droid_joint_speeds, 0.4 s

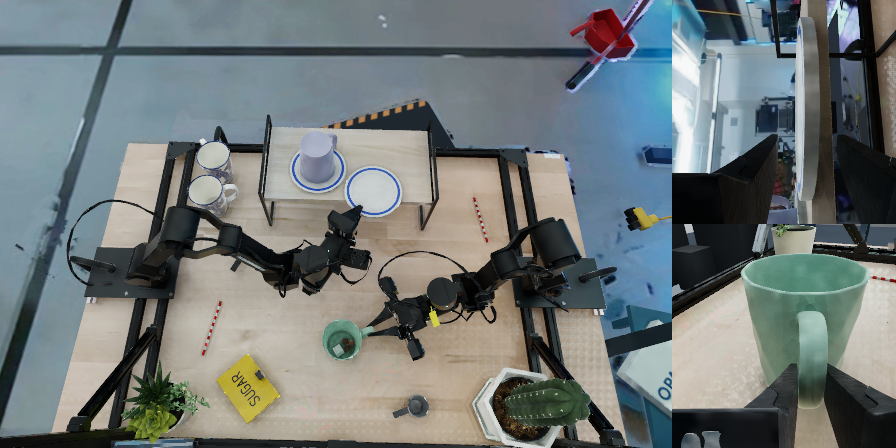R joints 15 113 24 74 -7 -2, -125 -61 65, -36 89 -28, 93 37 1, 12. L joints -3 124 60 64 -62 91, 122 -25 155, 85 -53 0, 0 1 -100, 31. Camera -289 16 1026, 40 1 -92, 2 -100 0

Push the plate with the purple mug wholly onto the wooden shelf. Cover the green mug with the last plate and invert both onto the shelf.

[0.00, 0.00, 0.00, 0.00, 0.00, 0.00, 1.00, 0.00, 0.00, 0.01, -0.02, 0.00, -0.01, 1.00]
